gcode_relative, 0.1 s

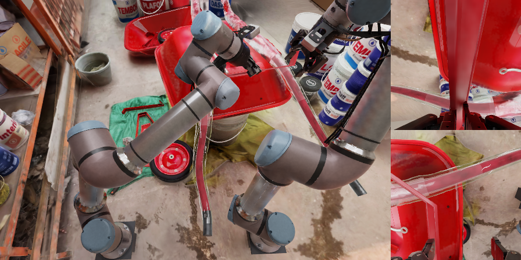R 464 -384 815, 7 28 -96, -97 -19 -12, 77. L 497 -272 783, 23 -70 -68, 97 19 13, 11. Camera -102 -20 1275, 56 -2 -83, -3 -100 0

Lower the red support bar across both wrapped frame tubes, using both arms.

T1 G91 G1 X1.6 Y0.3 Z-0.6 A0.0 B0.0 C0.0 S77.6
T2 G91 G1 X-0.3 Y-0.5 Z-0.3 A0.0 B0.0 C0.0 S0.0
